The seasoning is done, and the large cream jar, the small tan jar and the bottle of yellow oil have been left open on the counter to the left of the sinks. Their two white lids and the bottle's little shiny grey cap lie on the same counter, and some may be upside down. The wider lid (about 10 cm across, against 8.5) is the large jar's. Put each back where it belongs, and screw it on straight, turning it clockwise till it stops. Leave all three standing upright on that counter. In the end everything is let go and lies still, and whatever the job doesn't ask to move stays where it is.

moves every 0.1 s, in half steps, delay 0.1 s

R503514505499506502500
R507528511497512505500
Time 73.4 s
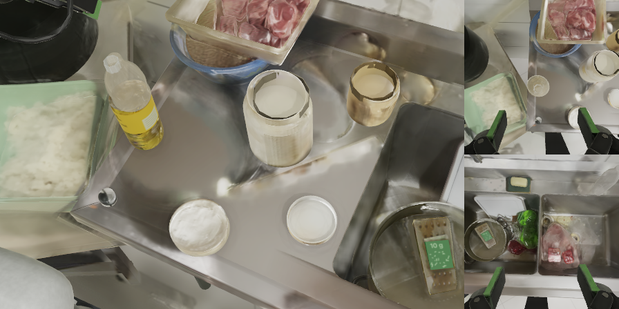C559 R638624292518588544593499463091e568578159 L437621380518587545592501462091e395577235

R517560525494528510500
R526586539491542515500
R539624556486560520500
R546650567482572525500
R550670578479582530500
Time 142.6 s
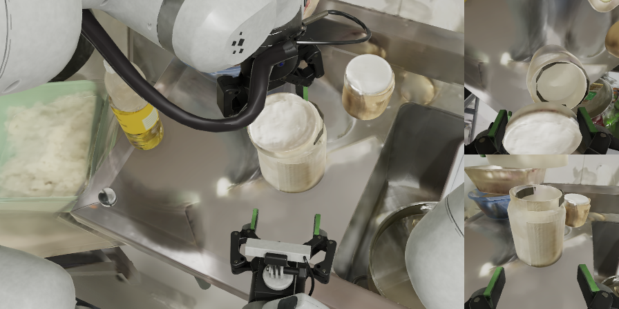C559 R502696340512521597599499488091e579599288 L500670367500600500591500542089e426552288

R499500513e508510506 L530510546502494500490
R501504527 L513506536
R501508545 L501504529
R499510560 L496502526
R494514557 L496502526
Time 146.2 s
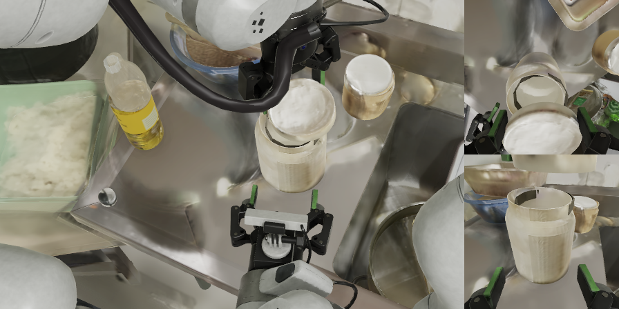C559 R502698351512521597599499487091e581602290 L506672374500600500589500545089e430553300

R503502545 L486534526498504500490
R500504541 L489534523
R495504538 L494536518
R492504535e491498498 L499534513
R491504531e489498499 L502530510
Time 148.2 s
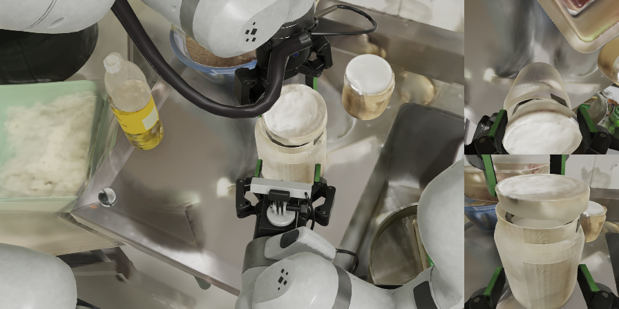C559 R504699363513521597599500487091e581601289 L503681378500600499590500544089e430554307

hold
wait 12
L501498498
L501502496502504500490
L501508496
L501514496500506500490
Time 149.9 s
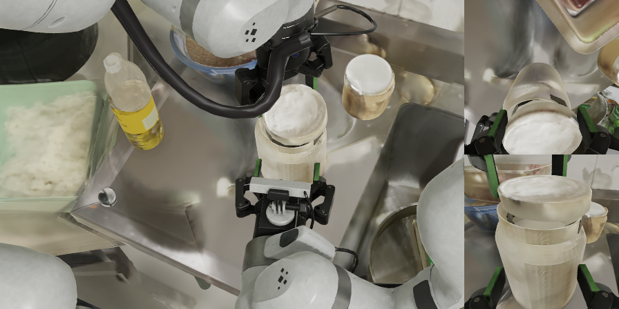C559 R504699363512521597599499488091e581601289 L504681378500600500590500544089e430554308

L500522494500506500490
L501530496500508500490
L503538495500508500490
L505544495498508500490
L507546494496506501490
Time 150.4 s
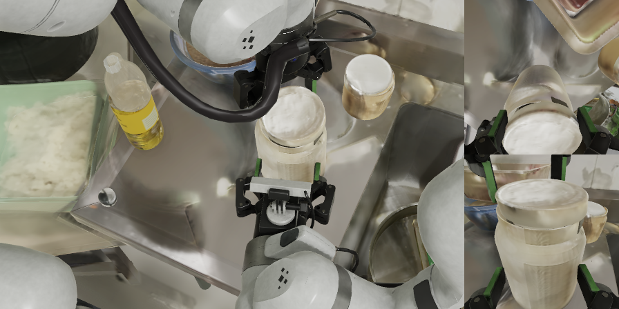C559 R504699363512521597599499488091e581601289 L503682379500600502591499541089e431554308

L506550492494506500490
L504546493494504500490
L504546493494504500490
L503544495496504501490
L503542495496504501490
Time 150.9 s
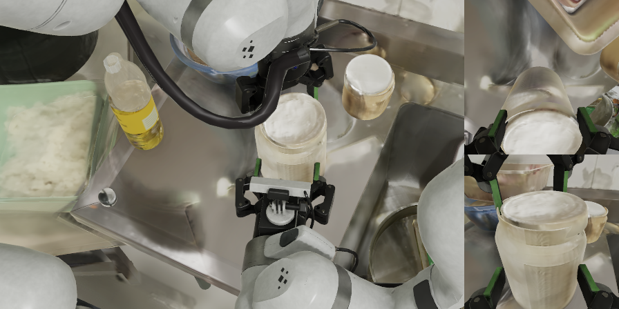C559 R504698363512521597599499488091e581601289 L504686379500600502593499538089e431555311

L502542493496504499490
L502542493494502500490
R501502498 L502540493494502500490
L502538493494502500490
L502538493494502500490
L500500500500500500490
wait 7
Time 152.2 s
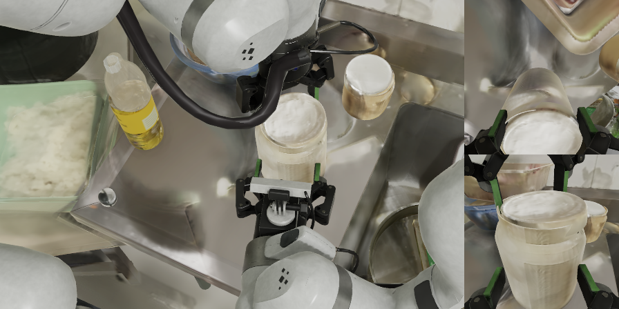C559 R504699363512521597599499488091e581601289 L504686379500600503593499536089e431555311

L500502500
L500506500
L500510500498500499490
L500514500
L500518500496500499490
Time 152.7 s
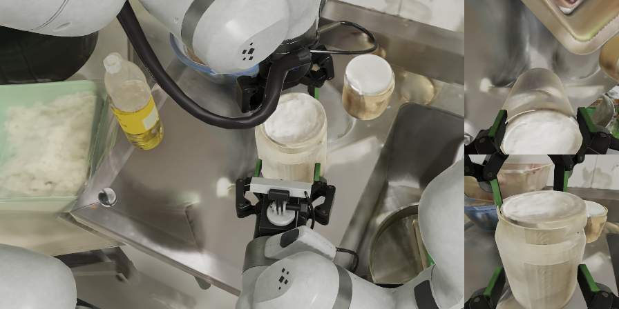C559 R504699363512521597599499488091e581601289 L504686379500600503593499536089e431555311

L500522500
L500526500494500500490
L500528500494500500490
L500530500494500500490
L500532500494500500490
L500534500494500500490
L500534500494500500490
L500534500494500500490
L500534498494500500490
L500534498494500500490
L500536498494500500490
L500500500500500500490
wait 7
L498500500500496500490
L498504499500490500490
L496506499500486500490
L496510499500482500490
L495512497500482500490
L495514497500482500490
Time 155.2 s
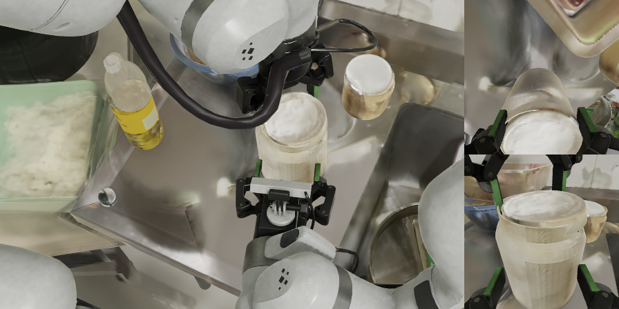C559 R504699363512521597599499488091e581601290 L504686379500600503591499540089e431555311

L493514496500482500490
L493516496500480500490
L493516496500484500490
L495516495500490500490
L495518495500494500490
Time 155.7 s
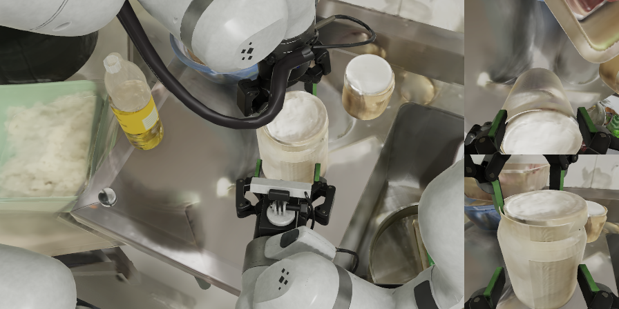C559 R504699363512521597599499488091e581601290 L503686379500600503588499548089e431555311

L495520495
L500500500500500500490
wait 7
L500498500503500503490
L500494500503500505490
L500492500506498509490
L500490500508496508490
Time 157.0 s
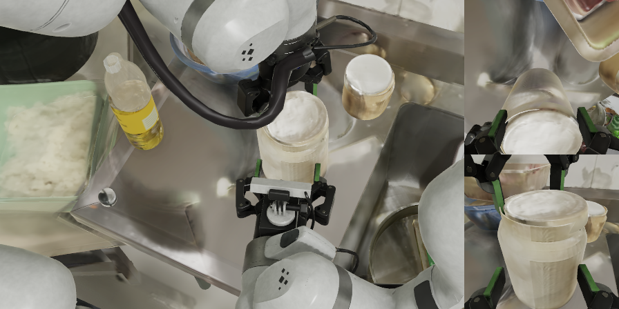C559 R504699363512521597599499488091e581601290 L504686379499600504588499548089e431555311

L498488499510490508490
L498488499508486508490
L495488497506482507490
L495488497505480503490
L495490497503480503490
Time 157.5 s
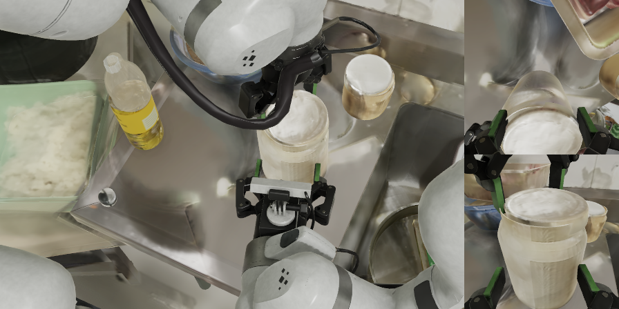C559 R504699363512521597599499488091e581601290 L503685379495600508585500553089e432555310

L497492497502480501490
L497492497502482501490
L497494497502486501490
L500494498502490501490
L500494498502494501490
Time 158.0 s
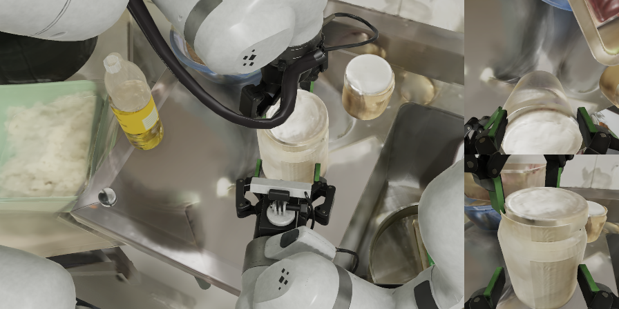C559 R504699363512521597599499488091e581601290 L503685379494599508580500560089e431554309

L500492498
L500492498
L500494498
L500496500
hold
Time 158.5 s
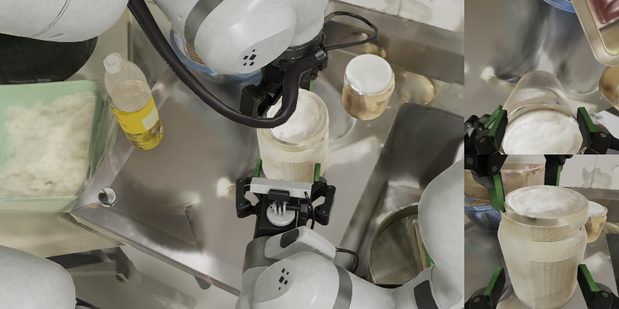C559 R504699363512521597599499488091e581601290 L502684379493599508579500562089e431554308

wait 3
L502502500
L501508498
L501512498500498502490
L501518498
L501522498500496500490
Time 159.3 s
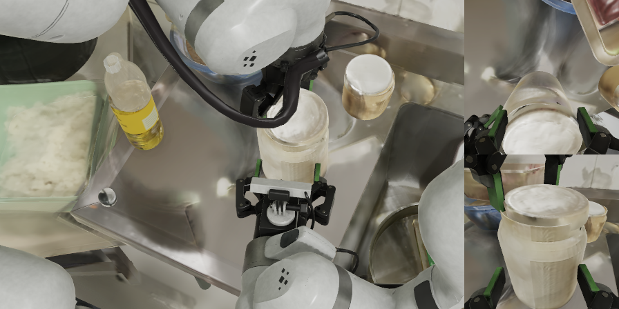C559 R504699363512521597599499488091e581601290 L502684379492599510578500563089e431554308

L503526497
L503530497
L503534497
L503536497496498499490
L503538497
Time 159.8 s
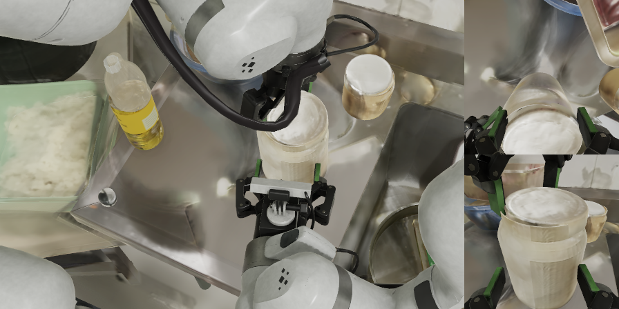C559 R504699363512521597599499488091e581601290 L502685378492599511577499564089e432554308

L503534497
L503532497
L503532497
L503530497
L500500500500500500490
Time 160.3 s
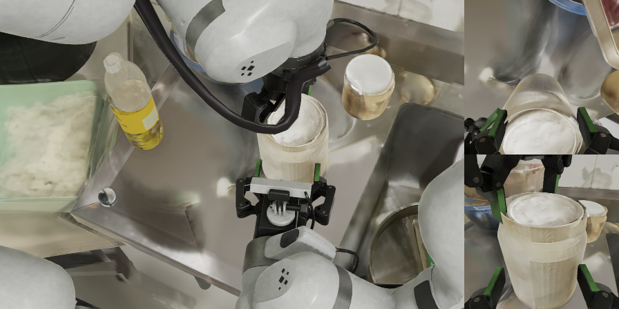C559 R504699363512521597599499488091e581601290 L502687378491599511576500565089e432555310

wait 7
R502500508 L505502503498516500490
R504500516 L507504504496532499490
R505502521 L511506503496546499490
R506504525 L513510501496554499490
R507506527 L514512497496556501490
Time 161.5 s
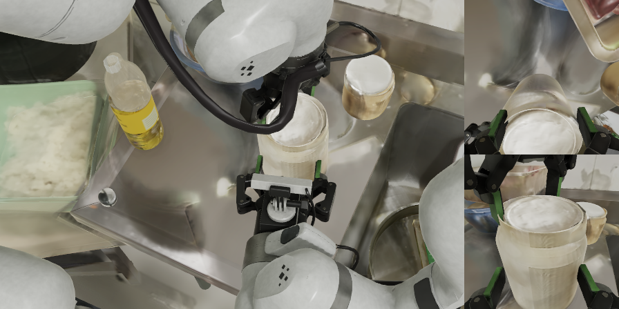C559 R504698365513521597599500487091e581601290 L503687379493599512585500553089e432555310

R505508528 L513516493496556501490
R503508528e491494496 L514518488496558501490
R501508529e488492495 L513522486496558499490
R501508529 L514522480496558499490
R501508529 L513524476496558501490
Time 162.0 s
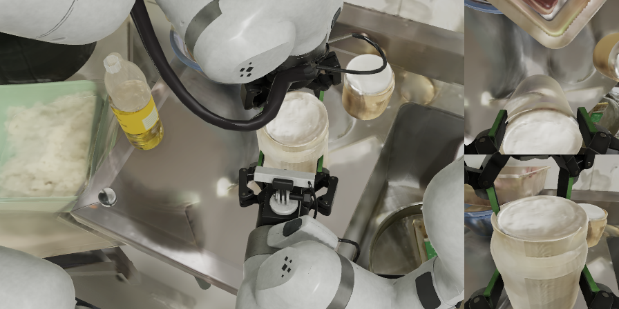C559 R505698367513520597599501486091e582602290 L506686380497599514598500522089e432555310

R501508527 L514524472494558501490
R502508526 L513524470494558501490
R502506524 L513524468492560502490
R502504524 L514526466492560502490
R504502524 L514526466492560502490
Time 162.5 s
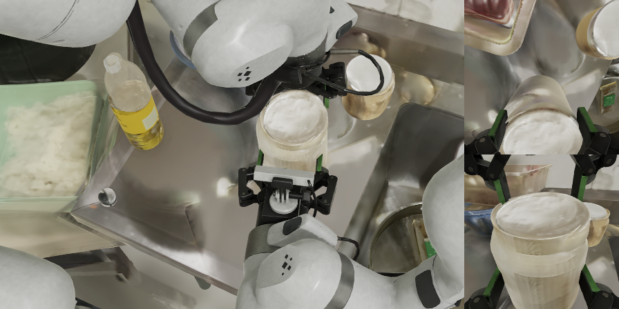C559 R505699368513521597599501487091e582602290 L508686381502599517599500488089e432555310

R505498519 L514528464490560502490
R504496517 L513528460490560502490
R504494516e483482490 L513530460490560502490
R506494515e483482490 L512530458490560500490
R506494515 L512532456488560501490
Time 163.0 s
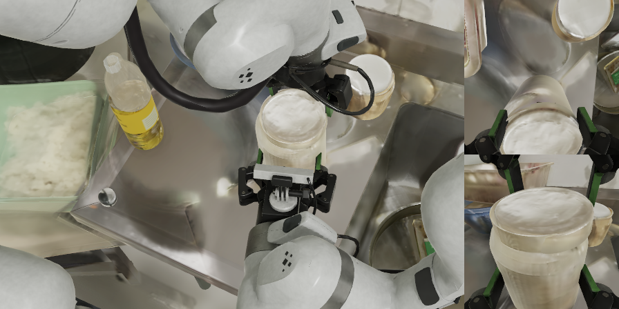C559 R505700369512521597599500488091e581602290 L511685381506599516589502454089e432555310

R507490511 L511532454488560501490
R508490506 L513532451488558503490
R508490506 L513532451490558502490
R507490504 L510532450490558502490
R507490504 L510532448488560501490
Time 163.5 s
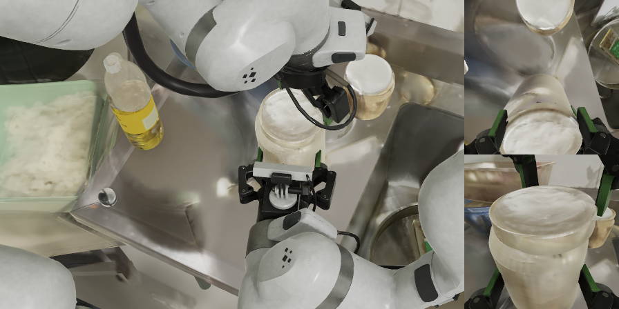C559 R505700370511521597599499489091e580601289 L513685379509599514567504426089e432555310

R507490504 L508532449488560501490
R505490503 L506532449488558501490
R504490501 L504532450488558503490
R504488501 L504532450488558503490
R504488501 L503530448488558503490
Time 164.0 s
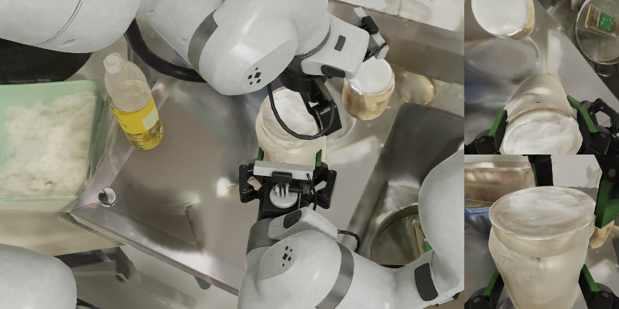C559 R505700370512522597599499488091e580601289 L514685377512599510537504407089e432555310

R504488493 L501528456488542503490
R503488487 L499524465488526501490
R501488481 L499522473488514501490
R500488475 L501518479488508501490
R500486469 L502516483488506501490
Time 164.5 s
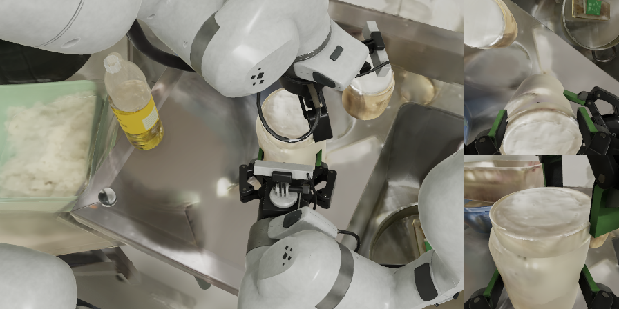C559 R505700371512522597599499488091e580601289 L515686375513599507518505402089e432555310

R501486463 L503514487488504501490
R501486463 L503512489490504500490
R503486464 L506512490489504499490
R505486464 L508512490489504499490
R505486464 L508512490489504499490
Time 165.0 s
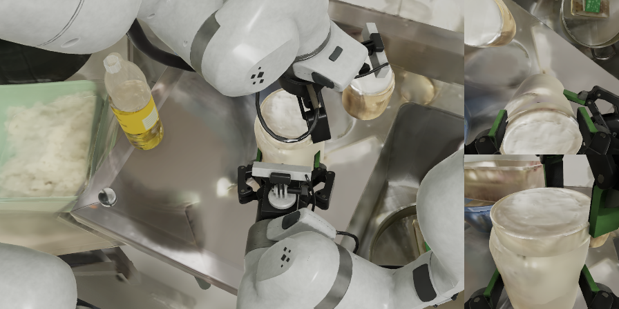C559 R504700370511522597599499488091e580601289 L514686375512599506518504402089e432555310

R504488468 L508512490489504499490
R504490474 L508512490489504499490
R505494486 L509512494491502498490
R505498495 L509510496493502498490
R502502501 L508508498
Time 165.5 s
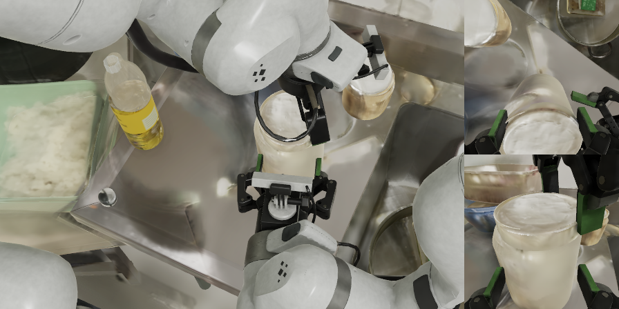C559 R504698365512521597599499488091e578598288 L514687373512599503516501401089e432555310

R501504504 L509502502
R501506504 L507498502
R501506504 L507498502
R501506504 L507498502
R499506502 L507498502
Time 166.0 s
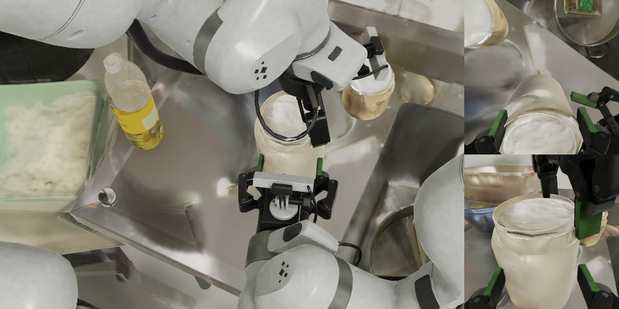C559 R505698365512521597599499488091e579598288 L514687373512599501516500401089e432555312

R497506503 L507498502
R496506501 L505498503
R496506501 L502500501
R496506501 L502500501
R496506501
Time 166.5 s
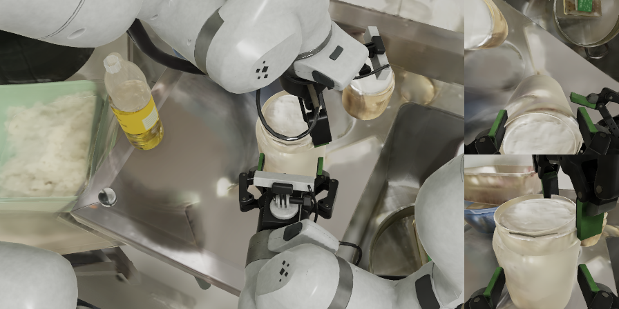C559 R505698365512521597599499488091e579598288 L515687373512599501516499401089e432555312

R499506502
R499506502
R499504502
R497502503
R497500503
R497498505
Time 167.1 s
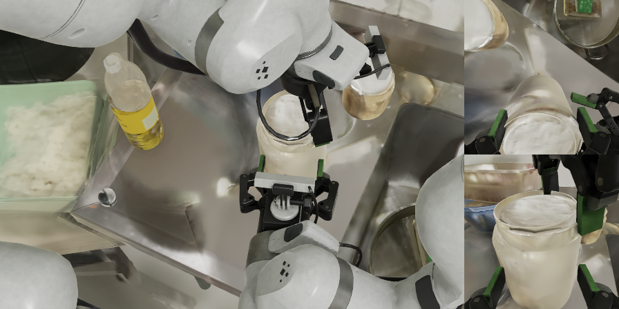C559 R505699365513521597599500487091e579598288 L515687373513599502516500401089e432555312

R497498505
R497500503
hold
hold
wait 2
R496498501
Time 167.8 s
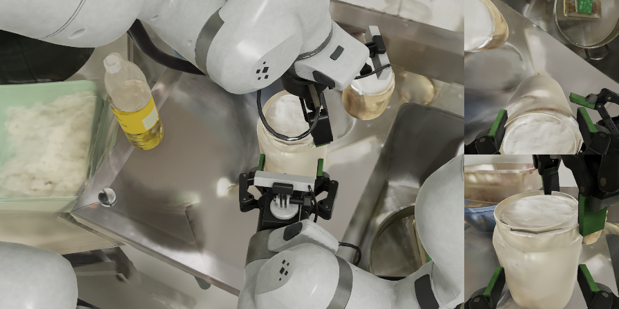C559 R505699366513522597599500487091e579599288 L515687373513599502516500401089e432555313

hold
L497500505502486500490
L496500507501474498490
L493502514501450498490
L488502517501432498490
L484502518504422499490
L480504519504418499490
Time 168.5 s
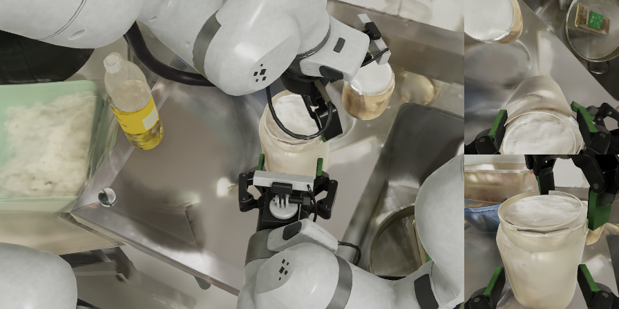C559 R505699366513522597599499487091e579599288 L516687376515599505539499408089e432555313

L475504517504418499490
L471506516504416501490
L464506513504416501490
L461506510504416501490
L458506506505416503490
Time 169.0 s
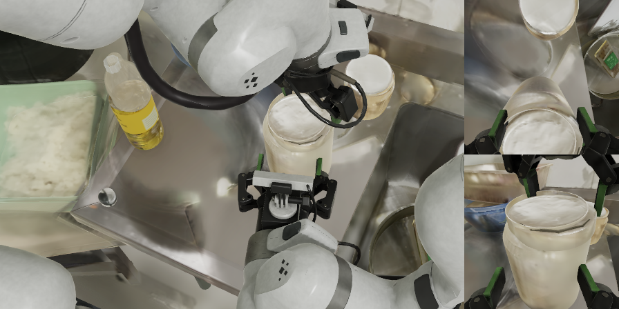C559 R505699366512521597599499488091e579599288 L515687380512598514581498441089e433556312

L455508503503414503490
L452508498501414504490
L449508492500412506490
L448508488498412507490
L451508485498412507490
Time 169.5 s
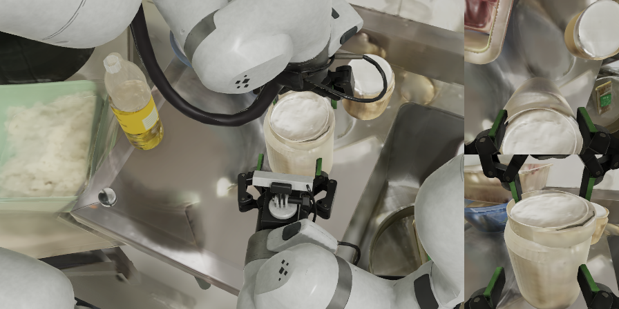C559 R505699366512521597599499488091e579599288 L511687382505598520599497490089e433555312

L457508486498426507490
L464508486498438507490
L470508489500458506490
L477506489500474506490
L481506490500486506490
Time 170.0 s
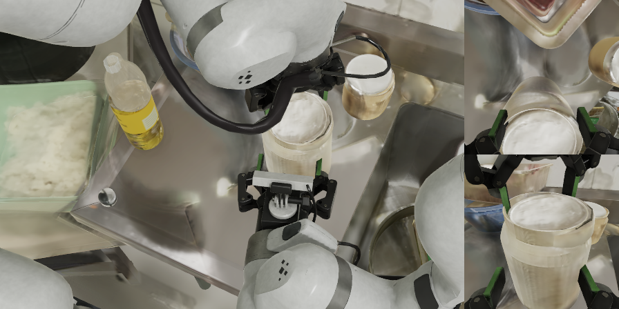C559 R505699366512521597599499488091e579599288 L507687381497598518596498528089e433555311

L481506490500490506490
L483506490500492506490
L483506490500492506490
L483506490500492506490
L483506490500492506490
R502500501 L488506493502502508490
R504500501 L492506494502510508490
R506500500 L499506496502526508490
R506500500 L505506497501540506490
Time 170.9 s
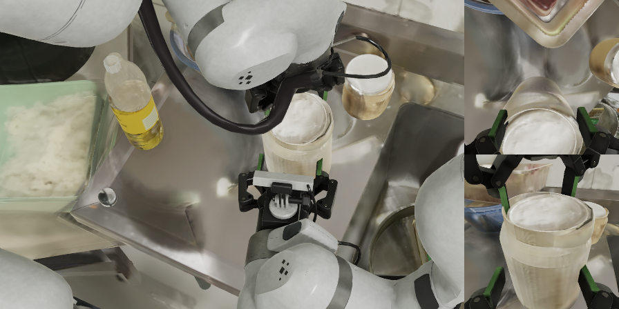C559 R505699366512521597599499488091e579599288 L507687381497598519596498527089e433555311

R506500500 L508506498501548506490
R508498500 L510506498501552504490
R506498500 L509506496501554504490
R506498500 L509506494500554502490
R504498501 L507506494500552502490
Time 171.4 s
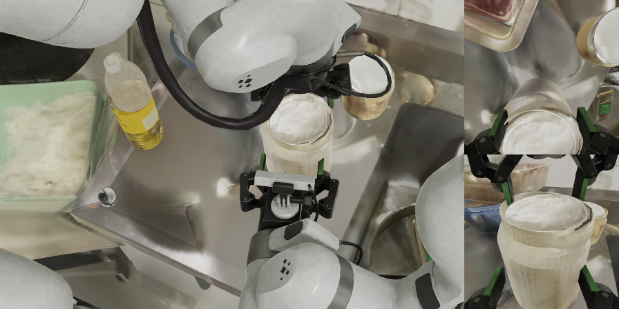C559 R505699366513521597599499487091e579599288 L510687381501598520600500495089e433555311

R504498501 L506506492499550502490
R504498501 L504506491499550502490
R504496501 L504506491499550502490
R505496503 L503506489499552502490
R503496503 L503506487499552502490
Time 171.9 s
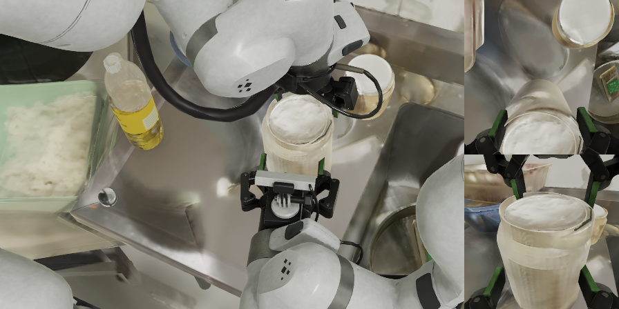C559 R506699366513521597599499487091e579599288 L513687381508598519592500461089e433555311

R502498501 L498506490499536502490
L494506491499518502490
L490506494498508500490
L488506495
L488506495
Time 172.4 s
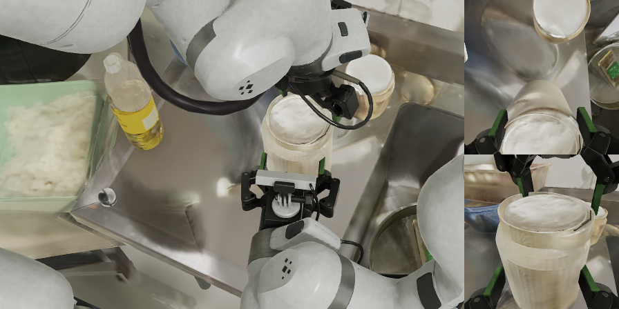C559 R506699366512521597599499487091e579599288 L514687380511598518583500445089e433555312

R502496501 L488506495
R502496500 L486506495
R500496500 L488506495
R500496498 L488506495
R500496498 L488506495
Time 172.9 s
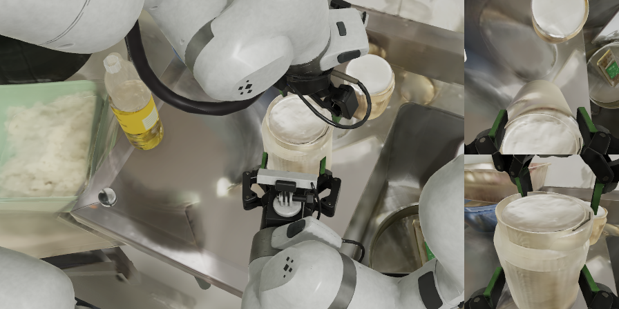C559 R506699367512521597599499488091e580599288 L514687380512598517583500444089e433555312

R500494498 L488506495
R500496498 L488506495
R500496498 L488506495
L488506495
L488506495
L488506495
L488506495
L488506495
L488506495
L488506495
L488506495
R503498503 L488508495
R504498509 L488508495
R508500515 L493508489499516504490
R509500520 L496510483499532504490
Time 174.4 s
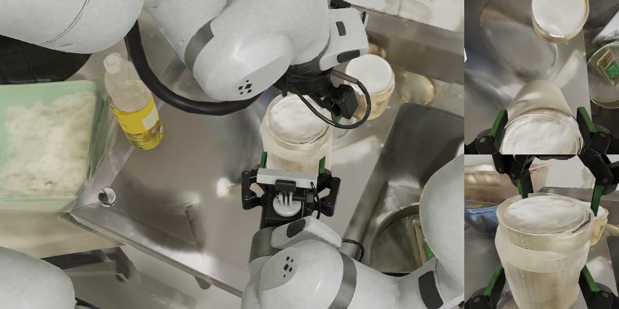C559 R506699367512521597599500488091e580598288 L514687380512598517582500443089e433555312

R508500525 L498510476499544502490
R507502527 L499512471499550502490
R505504528 L498512468499552504490
R504504534 L497514464499552504490
R506504533 L494514460499552504490
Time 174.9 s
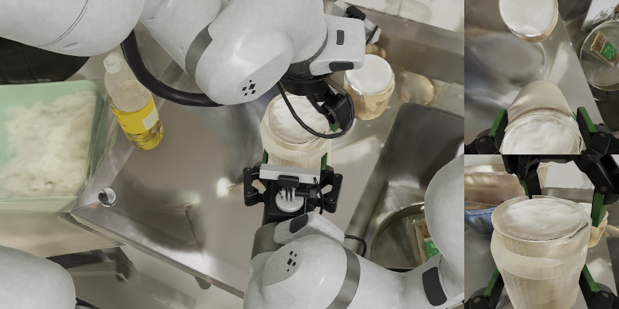C559 R507698368512522597599500488091e581598288 L516687378517598513562500422088e433555312

R506504533 L494514458497552505490
R506504533 L491514457498552507490
R506504533 L491514457498554507490
R506504533e492508502 L489514455498554507490
R506504532e490508502 L487514456498558509490
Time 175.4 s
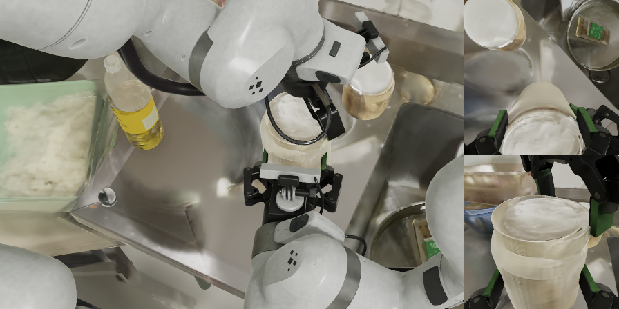C559 R507698368511522597599500488091e581597288 L518687376522597508533500406088e433555311

R506504532 L484514454498558509490
R503502530 L482514453497560511490
R503502530 L480516452497560511490
R505502528 L478516452497560511490
R504502526 L478516452494562510490
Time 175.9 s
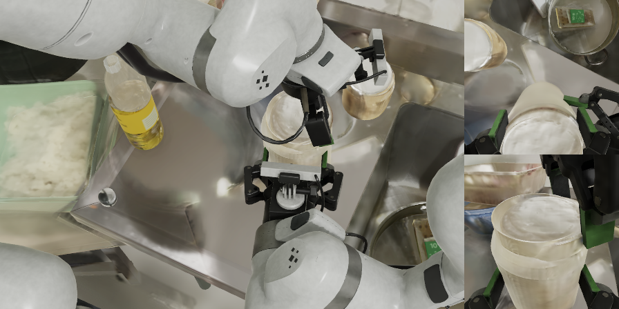C559 R507698369511522597599500489091e581597288 L519687373523597503499503400088e432555311

R502502524 L476516452494560510490
R501502514 L476514463494544510490
R501502506 L481512472494526510490
R500502498 L484510479494516510490
R500502492 L485508483494510510490
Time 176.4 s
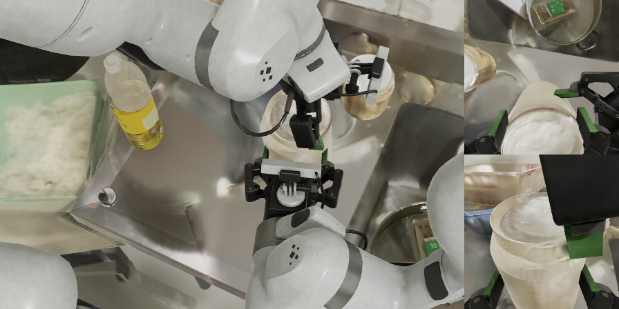C559 R507699370511522597599500489091e581597288 L518687371523597498474504404088e432555311

R499502486 L489506488494508510490
R500502482 L490504492494506508490
R501502479 L493504496494506508490
R501502481 L495502495496506507490
R503502481 L495502497496504507490
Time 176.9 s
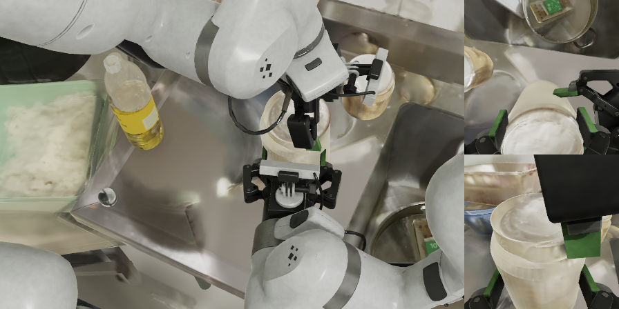C559 R506699369511522597599500489091e581597288 L517687371521598496472502404088e432555311

R506502482 L497502497498504507490
R506502482 L497502497498504507490
R506502482 L498502499498504507490
R506502482 L500502498497502505490
R506502484
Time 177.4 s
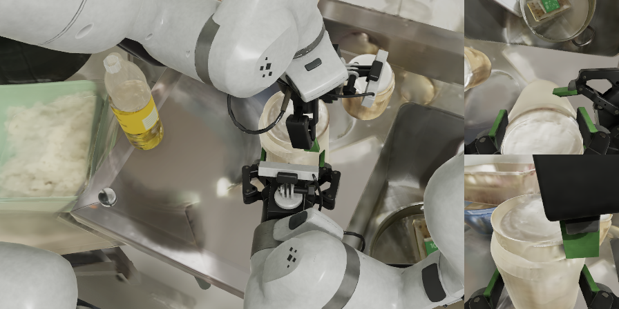C559 R506698369510522597599500489091e580597288 L517687370520598495470502405088e432555311

R509504485
R508506490
R508506492 L503500503
R507504496 L503500503
R506502499 L503500503
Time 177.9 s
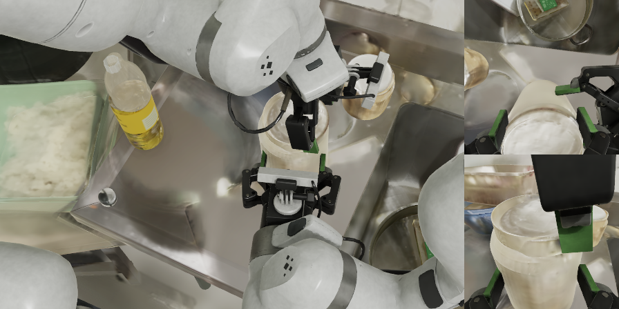C559 R506698367512521597599500488091e579597288 L517687370519598494469500405088e432555311

R504502499 L503500503
R504502499 L503500503
R504502499 L501500504
hold
hold
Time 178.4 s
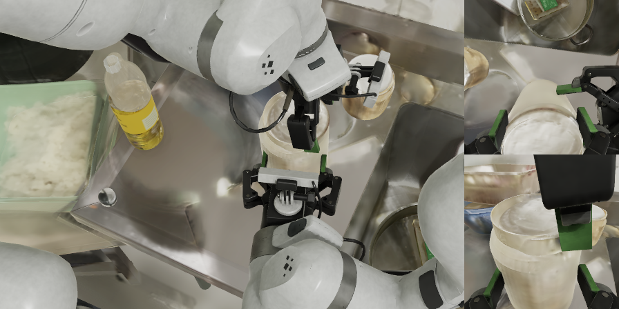C559 R506699367512521597599499488091e579597287 L517687370518598494470500405088e432555312

hold
L500500500500500500514
L500502498
L501500498
L503496497
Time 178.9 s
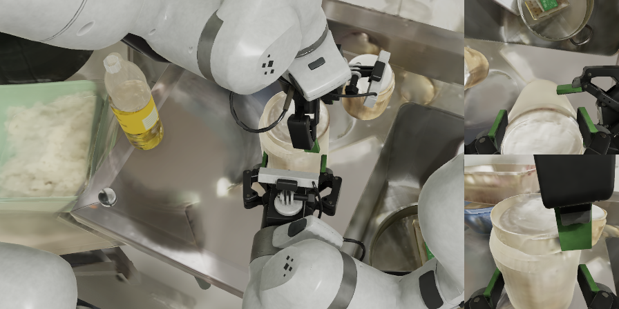C559 R507699367512521597599499488091e579597287 L517688370518598494470500405090e432555312

R499500488 L511492495
R498498474 L517488494
R492494444 L527484491
R486488419 L534478487
R473480402 L536462489
